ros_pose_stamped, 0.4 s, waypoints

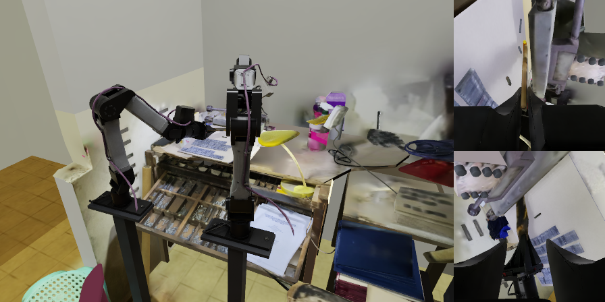R 395 -89 281, 70 13 -70, -50 -61 -61, 50. L 408 34 168, 95 -13 -29, 28 -7 96, 6. Camera -669 -429 683, 83 30 -47, 34 -94 0
right_pose: {position: {x: 0.3954, y: -0.0891, z: 0.2809}, orientation: {x: -0.840, y: 0.380, z: -0.317, w: 0.222}}
right_gripper: {position: 0.0502}
left_pose: {position: {x: 0.4077, y: 0.0342, z: 0.1679}, orientation: {x: 0.612, y: 0.519, z: 0.399, w: 0.443}}
left_gripper: {position: 0.0062}

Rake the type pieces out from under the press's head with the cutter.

right_pose: {position: {x: 0.3954, y: -0.0890, z: 0.2811}, orientation: {x: -0.840, y: 0.380, z: -0.316, w: 0.222}}
right_gripper: {position: 0.0496}
left_pose: {position: {x: 0.3755, y: 0.0528, z: 0.1733}, orientation: {x: 0.642, y: 0.566, z: 0.357, w: 0.374}}
left_gripper: {position: 0.0000}
